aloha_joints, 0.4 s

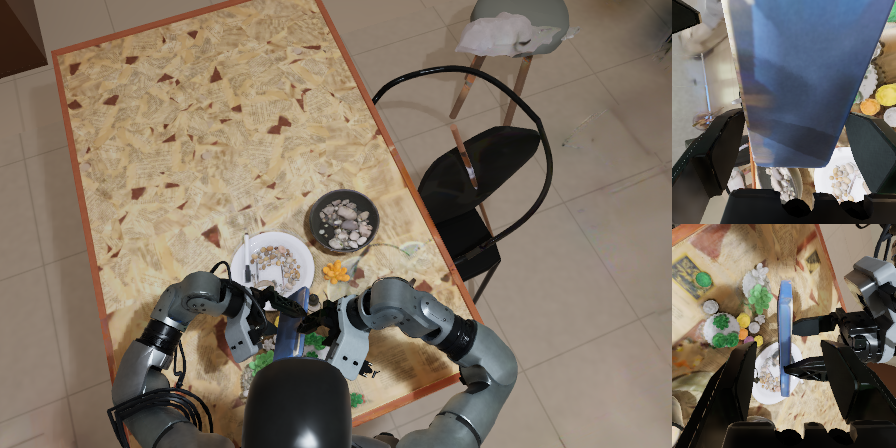R joints -70 -50 30 -23 9 -11 83, 208 7 243, -9 64 -76, 26 75 61, 46. L joints -60 57 -37 12 -11 -57 -77, 247 56 179, -12 -74 -67, -19 67 -71, 69. Camera -2 -27 1080, 44 0 -90, -1 -100 0
[-1.046, 0.989, -0.646, 0.212, -0.193, -1.001, -1.338, 0.85, -1.213, -0.867, 0.518, -0.399, 0.153, -0.189, 1.453, 0.57]

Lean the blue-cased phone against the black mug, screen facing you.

[-1.046, 0.989, -0.642, 0.209, -0.196, -1.000, -1.333, 0.68, -1.211, -0.863, 0.516, -0.399, 0.146, -0.190, 1.448, 0.55]
